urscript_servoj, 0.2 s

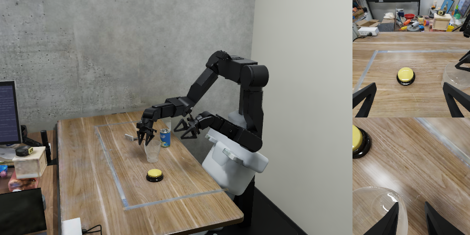R joints -45 -2 33 -57 -23 15 65, 585 35 99, 38 36 -85, 69 -72 1, 38. L joints 3 -6 2 120 6 1 -55, 444 229 216, 93 0 -37, -1 -100 -1, 99. Camera 1006 1678 870, -33 -88 -34, -94 35 0
servoj([-0.7774, -0.0348, 0.5838, -0.9980, -0.3993, 0.2681, 1.1412]) # right
rq_move(159) # right
servoj([0.0518, -0.0974, 0.0395, 2.0903, 0.0960, 0.0123, -0.9577]) # left
rq_move(2) # left

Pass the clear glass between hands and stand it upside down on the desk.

servoj([-0.7668, -0.0369, 0.5874, -0.9969, -0.4012, 0.2716, 1.1360]) # right
rq_move(167) # right
